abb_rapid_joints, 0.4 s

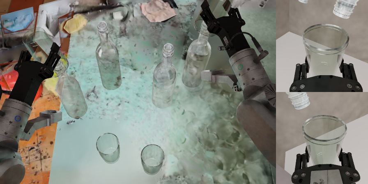R joints 37 41 -43 -89 -113 6 12, 659 -174 379, 95 29 12, -32 91 27, 57. L joints -9 50 28 -111 119 10 -17, 550 230 354, 97 -23 12, 25 93 -27, 57. Camera 145 0 862, 50 2 -86, 2 -100 -1
T_ROB_R: MoveAbsJ [37.0,40.7,-43.0,-89.2,-113.5,6.2,12.4], vmax, fine, tool0;
T_ROB_R: g_MoveTo 56.8;
T_ROB_L: MoveAbsJ [-9.2,50.4,28.0,-110.9,119.1,10.4,-16.6], vmax, fine, tool0;
T_ROB_L: g_MoveTo 56.9;

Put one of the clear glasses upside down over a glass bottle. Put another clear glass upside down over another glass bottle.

T_ROB_R: MoveAbsJ [43.5,37.0,-49.2,-78.5,-128.5,9.8,12.4], vmax, fine, tool0;
T_ROB_R: g_MoveTo 16.5;
T_ROB_L: MoveAbsJ [-16.3,47.7,33.8,-102.9,134.3,10.5,-16.7], vmax, fine, tool0;
T_ROB_L: g_MoveTo 15.3;
